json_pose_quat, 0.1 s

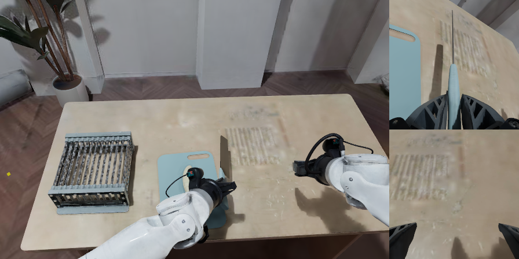R 483 -350 158, 66 1 -75, 3 -100 1, 87. L 464 -94 111, 71 -46 -53, -7 -80 60, 12. Camera 10 7 864, 66 -3 -75, -2 -100 2
{"right": {"position": [0.483, -0.350, 0.158], "rotation": [0.001, -0.936, -0.018, -0.351], "gripper": 0.087}, "left": {"position": [0.464, -0.094, 0.111], "rotation": [0.304, 0.871, 0.090, 0.375], "gripper": 0.012}}

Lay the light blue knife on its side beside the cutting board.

{"right": {"position": [0.483, -0.364, 0.162], "rotation": [0.006, -0.934, -0.013, -0.358], "gripper": 0.089}, "left": {"position": [0.463, -0.134, 0.082], "rotation": [0.347, 0.858, 0.100, 0.365], "gripper": 0.007}}
